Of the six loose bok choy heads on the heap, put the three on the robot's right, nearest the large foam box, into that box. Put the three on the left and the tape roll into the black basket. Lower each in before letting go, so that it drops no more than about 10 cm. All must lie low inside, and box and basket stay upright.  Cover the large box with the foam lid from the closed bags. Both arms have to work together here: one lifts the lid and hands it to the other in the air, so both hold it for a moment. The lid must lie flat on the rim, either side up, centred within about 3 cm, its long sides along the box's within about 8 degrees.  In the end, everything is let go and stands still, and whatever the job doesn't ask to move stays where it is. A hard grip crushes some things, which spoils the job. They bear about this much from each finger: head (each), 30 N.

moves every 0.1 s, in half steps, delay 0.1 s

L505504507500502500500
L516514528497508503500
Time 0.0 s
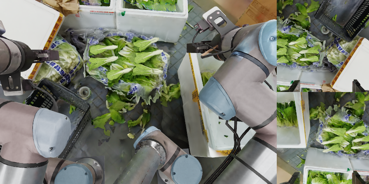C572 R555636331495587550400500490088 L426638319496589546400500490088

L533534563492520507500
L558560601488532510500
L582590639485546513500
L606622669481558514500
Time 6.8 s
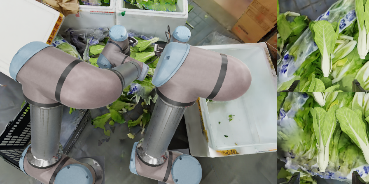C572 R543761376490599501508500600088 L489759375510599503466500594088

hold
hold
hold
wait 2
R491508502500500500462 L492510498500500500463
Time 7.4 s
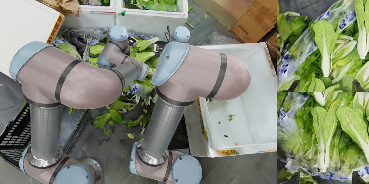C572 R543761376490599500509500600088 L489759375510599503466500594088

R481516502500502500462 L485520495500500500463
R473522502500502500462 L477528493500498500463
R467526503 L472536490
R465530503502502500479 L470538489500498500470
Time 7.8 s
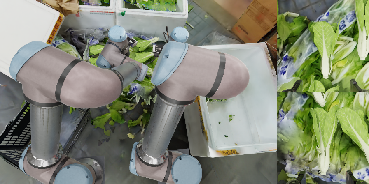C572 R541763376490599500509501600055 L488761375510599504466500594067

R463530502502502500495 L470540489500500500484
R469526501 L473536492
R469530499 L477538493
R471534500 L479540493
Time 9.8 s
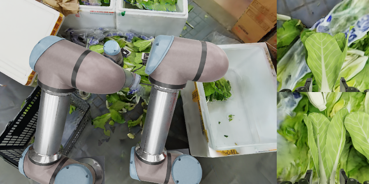C572 R529786376490599501512500599050 L480786373510599504465500594050

R500512502500502500477 L502514500498498500477
R500506500 L502508500
R500502500500500500493 L502506500500500500484
hold
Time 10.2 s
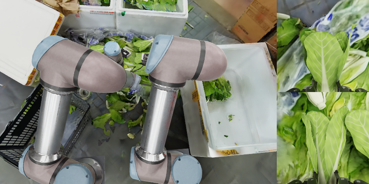C572 R529787377490599501512500599027 L481787373510599504464500593028

hold
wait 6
R503462497 L495458493
R506424493 L490418488
R510390484500496500500 L481382475500498502500
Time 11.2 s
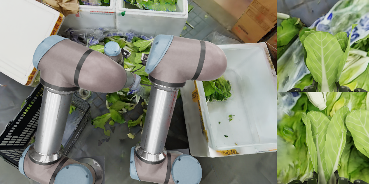C572 R529786376490599501512500599027 L481786372510599504465500594028

R515366477500492500500 L472356467500496502500
R522358464500478502500 L459352452500488502500
R529356453500464502500 L450352438498482502500
R538360441500454502500 L441360426498478502500
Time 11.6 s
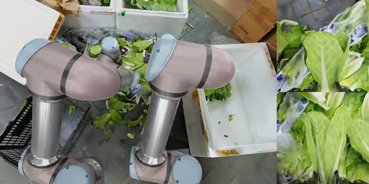C572 R531770373489599500506501600027 L477769368509600504462500593028

R544364432500448502500 L435366414498474502500
R554372424498444502500 L428376407497472503500
R561378417498442502500 L422384399497472503500
R570386413497442503500 L417392394497472503500
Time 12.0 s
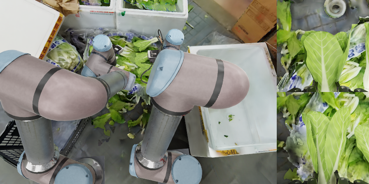C572 R536754365489599497484501599027 L470754358508600503453501588028

R577392410497442503500 L414400389497472503500
R585398410497442503500 L410404386497472503500
R591402409497440503500 L409406384497472503500
R599404411498440502500 L405406381497470503500
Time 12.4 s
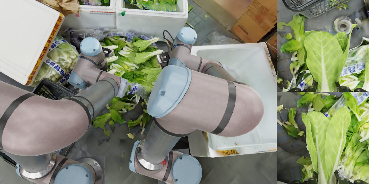C572 R546741355489599493461502592027 L460742345506600503443501582028

R605404412498440502500 L404406379497470503500
R611404414498440502500 L400406376497470503500
R586426435500456502500 L424428406500478502500
R589426438500456502500 L422428405500478502500
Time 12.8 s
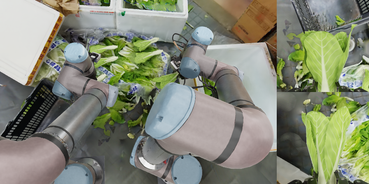C572 R558730344490599490439502579027 L448731331504600502433501574028

R595424439498454502500 L421426403500478502500
R606416435498450502500 L411418392498476502500
R619408434498446502500 L402410384497474503500
R627404434498444502500 L397406379497472503500
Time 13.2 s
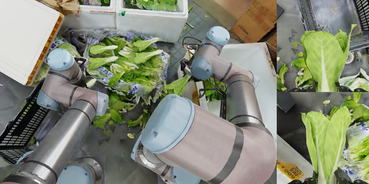C572 R569721337492599487425502566027 L439722320503600502427501568028

R599424450498456502500 L421428405497478503500
R602424453498456502500 L419426404498478502500
R608420454498454502500 L415424402498478502500
R621412453500450502500 L407416394498476502500
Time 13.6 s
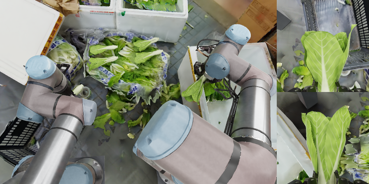C572 R582712331494599485413502550027 L428712308502600501420501560028

R632406451499446504500 L398408386497474503500
R605426461500458502500 L419426411500480502500
R609422462498456502500 L416424408499480504500
R613420461498454502500 L412422405499478504500
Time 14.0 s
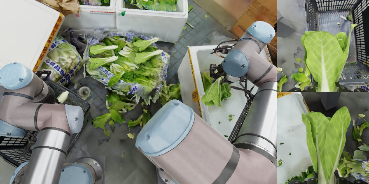C572 R596702326496598483405501531027 L417702296501600500415501552028

R590436471498464502500 L430438425500482502500
R566452480500474500500 L451454444500488502500
R537470488500486500500 L472472467500492500500
R520484494500492500500 L485484482
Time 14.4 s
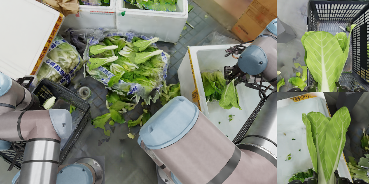C572 R606695322498598482401501517027 L409696287500600500412500547028

R509490496 L494492490
R507494497 L497494495
R502496498 L498498498
hold
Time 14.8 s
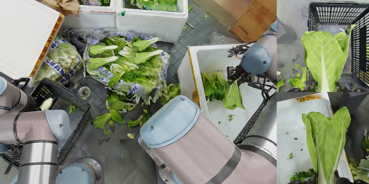C572 R608694322498598482401501515027 L409694286500600500411500546028

hold
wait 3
L501504504
L497512514
L492526529
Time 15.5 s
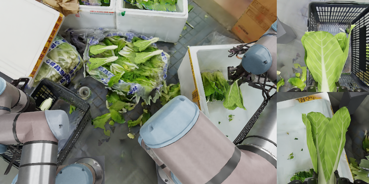C572 R608693322498598482401501515027 L409694287500600501411500546028

L484542546
L476562564
L468584579
L462608590
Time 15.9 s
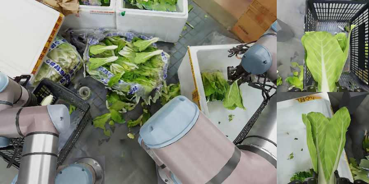C572 R608694322498598482401501515027 L407700293500600501411500546028

L455630595
L448652595
L442674590
L438692579
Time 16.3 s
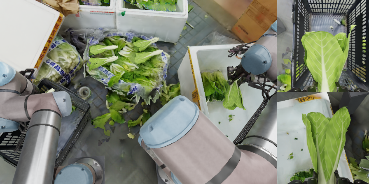C572 R608694322498598482401501515027 L401715305500600501411500546028

L437708562
L437720544
L440728524
L442732502
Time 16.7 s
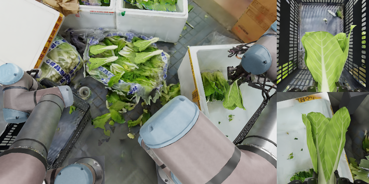C572 R608694322498598482401501515027 L394740313500600501411500546028

L449730481
L455722462
L463712445
L472696432
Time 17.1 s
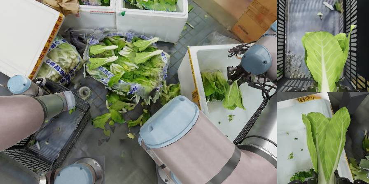C572 R608694322498598482401501515027 L387767311500600501411500546028

L478680423
L485660419
L491638420
L495614427
